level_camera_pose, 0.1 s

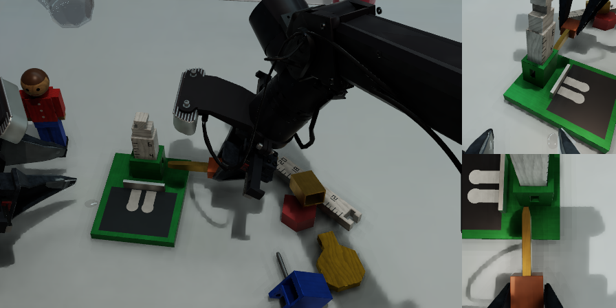R -8 585 462, -51 86 5, 12 1 99, 22. L -196 568 447, 84 41 35, 39 -1 -92, 44. Camera 623, 0 77 63, 100 0 0
R498646365449586505512501599022 L451642362584541535539499408044

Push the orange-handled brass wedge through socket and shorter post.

R498646367448585507513500599000 L451642362584541535539499408045
